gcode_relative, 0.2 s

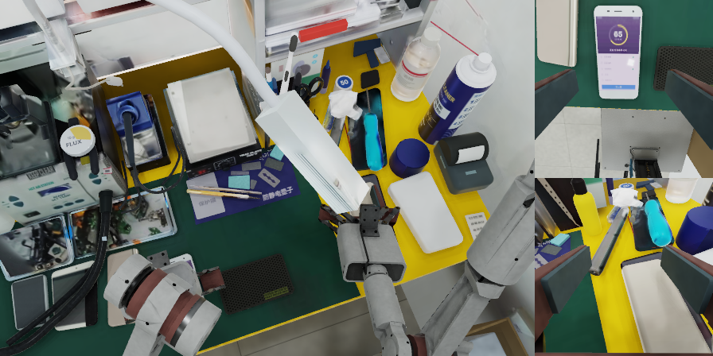R 511 -162 64, 83 -25 -50, -32 -95 -6, 66. L 419 164 94, 11 1 -99, 5 -100 0, 78. Camera 277 70 808, 37 -12 -92, -31 -95 0

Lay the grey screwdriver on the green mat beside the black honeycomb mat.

T1 G91 G1 X19.0 Y9.3 Z4.7 A0.3 B-4.0 C-3.7 S66.8
